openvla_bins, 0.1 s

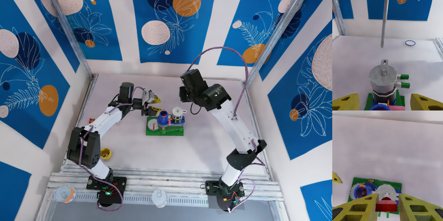R 92 -86 802, -17 -21 96, 99 -5 16, 17. L -37 -25 896, 96 8 26, 8 83 -54, 48. Camera 991, 3 -55 -84

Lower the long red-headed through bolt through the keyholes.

128 128 131 125 130 129 7 128 128 128 128 128 128 133
